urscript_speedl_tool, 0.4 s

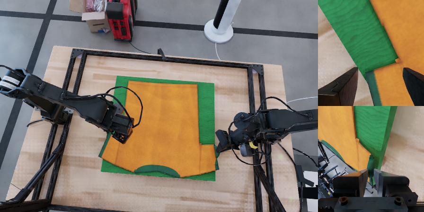R 253 856 136, -59 70 -40, 76 65 1, 11. L -173 835 215, 2 100 5, 84 1 -54, 47. Camera 971, 1 94 35, 100 -1 0

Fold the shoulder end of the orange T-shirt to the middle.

speedl(in_tool([0.000, 0.000, 0.000, 0.00, 0.00, 0.00]), a=5) # right
rq_move(255) # right
speedl(in_tool([-0.127, -0.019, 0.016, 0.08, -0.07, -0.50]), a=5) # left
rq_move(104) # left
